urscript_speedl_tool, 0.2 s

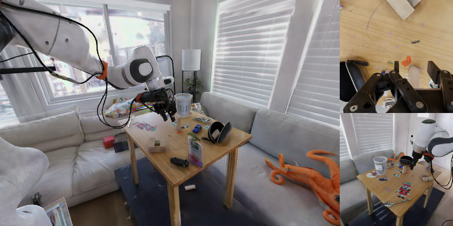R -10 309 656, 32 95 0, -71 24 66, 53. Camera 402, -1 39 92, 100 2 0

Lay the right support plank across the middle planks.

speedl(in_tool([-0.046, 0.022, 0.000, 0.03, -0.49, 0.49]), a=5)
rq_move(87)
